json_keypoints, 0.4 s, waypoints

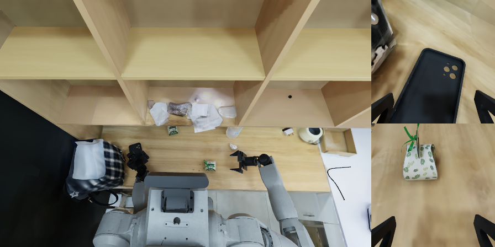R 366 -309 67, 6 82 -57, 100 -7 0, 89. L 398 329 61, 70 46 -54, 61 -78 13, 88. Camera 76 -32 1280, 42 3 -91, 3 -100 -1
{"right": {"points": [358.5, -407.5, 135.4, 311.5, -305.6, 66.4, 420.1, -313.3, 66.8]}, "left": {"points": [313.8, 273.9, 126.0, 431.2, 287.3, 67.9, 364.7, 371.7, 54.0]}}

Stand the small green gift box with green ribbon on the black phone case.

{"right": {"points": [336.5, -326.0, 115.2, 287.8, -224.3, 46.5, 397.6, -230.7, 47.1]}, "left": {"points": [336.5, 304.6, 91.6, 454.1, 318.1, 33.2, 386.3, 403.7, 20.0]}}
